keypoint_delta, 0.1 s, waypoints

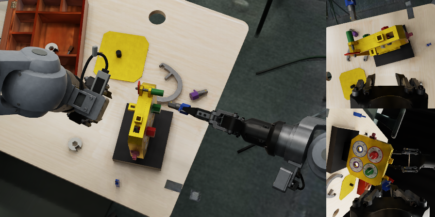R 53 808 335, -88 23 41, -35 -91 -24, 18. L -127 849 358, 22 94 25, -42 32 -85, 48. Camera 1015, 0 92 39, 100 0 0

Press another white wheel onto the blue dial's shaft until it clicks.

R503530495487470492501506496 L494527489465501489479511495
